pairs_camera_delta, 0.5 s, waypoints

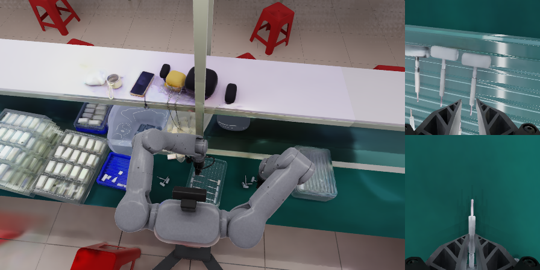R 340 283 1329, -2 48 88, -46 77 -43, 4. L -12 227 1336, 4 69 73, 13 -72 68, 14. Camera 1334, 1 -48 -88

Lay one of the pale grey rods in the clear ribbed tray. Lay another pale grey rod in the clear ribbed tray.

R: position x=+0 y=-12 z=-17 rotation rx=-0.2 ry=+0.4 rz=+0.0 grip=-4 | L: position x=+1 y=-10 z=-13 rotation rx=+0.0 ry=+0.2 rz=-0.1 grip=-1
